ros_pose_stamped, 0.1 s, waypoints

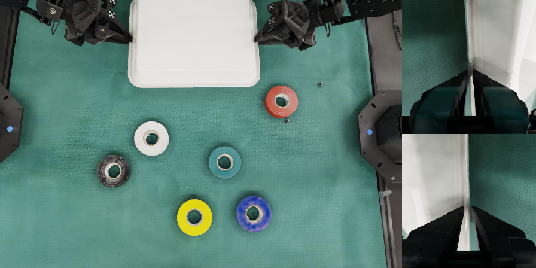R 212 -150 57, 0 73 -69, 1 -69 -73, 5. L 206 153 58, 0 -73 -68, 0 -68 73, 5. Camera -131 3 678, 19 -3 -98, 1 -100 3
right_pose: {position: {x: 0.2120, y: -0.1496, z: 0.0569}, orientation: {x: -0.919, y: -0.003, z: -0.002, w: 0.395}}
right_gripper: {position: 0.0049}
left_pose: {position: {x: 0.2056, y: 0.1534, z: 0.0583}, orientation: {x: 0.918, y: 0.003, z: 0.000, w: 0.397}}
left_gripper: {position: 0.0049}

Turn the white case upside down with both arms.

right_pose: {position: {x: 0.2120, y: -0.1496, z: 0.0419}, orientation: {x: -0.919, y: -0.003, z: -0.001, w: 0.395}}
right_gripper: {position: 0.0000}
left_pose: {position: {x: 0.2056, y: 0.1534, z: 0.0433}, orientation: {x: 0.919, y: 0.002, z: -0.001, w: 0.395}}
left_gripper: {position: 0.0000}
